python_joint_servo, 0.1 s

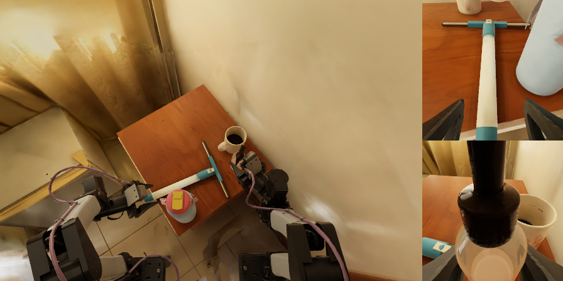R joints 1 89 17 53 -33 -14, 348 -134 113, 78 56 -28, 59 -81 5, 48. L joints 24 93 34 -37 62 93, 240 174 69, 31 -83 -47, -93 -38 4, 59. Camera 78 -18 927, 39 -2 -92, -3 -100 2
right.servo_j([0.010, 1.559, 0.288, 0.933, -0.577, -0.238])
right.gripper.move(0.048)
left.servo_j([0.412, 1.622, 0.598, -0.646, 1.079, 1.631])
left.gripper.move(0.059)

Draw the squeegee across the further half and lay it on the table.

right.servo_j([-0.005, 1.657, 0.252, 1.034, -0.639, -0.211])
right.gripper.move(0.005)
left.servo_j([0.414, 1.614, 0.615, -0.630, 1.110, 1.640])
left.gripper.move(0.058)
